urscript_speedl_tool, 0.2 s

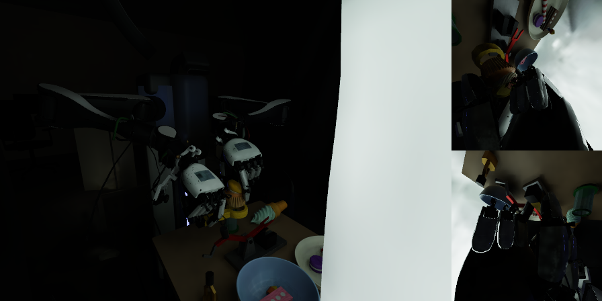R -47 307 482, 50 78 37, -58 -2 82, 17, tips 49 90 60, 51 49 64, 27 74 -2, 39 71 -18, 48 69 -36. L 35 261 533, -30 87 -39, 56 -17 -81, 58, tips 31 -120 65, 35 -31 74, 25 -74 9, 40 -72 -4, 57 -69 -15. Camera 411, 0 25 97, 100 0 0

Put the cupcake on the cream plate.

speedl(in_tool([0.000, 0.000, 0.000, 0.00, 0.00, 0.00]), a=5) # right
rq_move(255) # right
set_thumb([0.000, 0.000, 0.000]) # right
set_index([0.000, 0.000, 0.000]) # right
set_middle([0.000, 0.000, 0.000]) # right
set_ring([0.000, 0.000, 0.000]) # right
set_little([0.000, 0.000, 0.000]) # right
speedl(in_tool([0.053, 0.104, -0.039, -0.12, 0.01, -0.19]), a=5) # left
rq_move(219) # left
set_thumb([0.000, 0.000, 0.000]) # left
set_index([0.000, 0.000, 0.000]) # left
set_middle([0.000, 0.000, 0.000]) # left
set_ring([0.000, 0.000, 0.000]) # left
set_little([0.000, 0.000, 0.000]) # left
